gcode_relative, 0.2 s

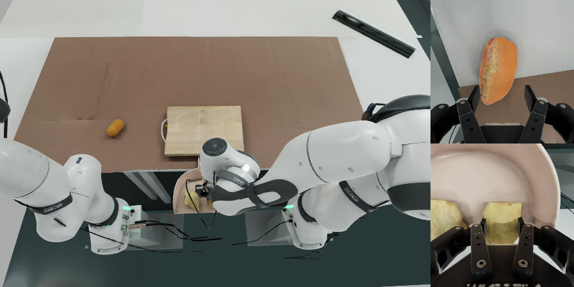R 33 -20 3, -19 0 -98, 0 -100 0, 47. L 267 875 99, 0 0 -100, 98 -17 0, 70. Camera -168 -1 920, 43 -3 -90, -2 -100 2

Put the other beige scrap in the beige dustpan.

T1 G91 G1 X0.5 Y0.0 Z0.0 A0.0 B0.0 C0.0 S67.9
T2 G91 G1 X-1.6 Y-0.4 Z-26.9 A-0.1 B0.2 C-3.1 S87.5
